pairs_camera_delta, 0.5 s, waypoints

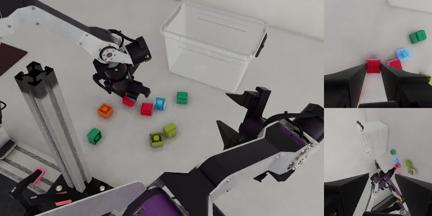R 140 4 692, -42 -43 80, -24 90 36, 67. L -99 -32 948, 14 45 88, 89 33 -31, 31. Camera 735, 0 -64 -76

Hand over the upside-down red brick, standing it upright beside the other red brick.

R: position x=+0 y=+0 z=+0 rotation rx=+0.0 ry=-0.1 rz=+0.0 grip=+1 | L: position x=+0 y=+5 z=+6 rotation rx=-0.2 ry=-0.5 rz=+0.4 grip=+16
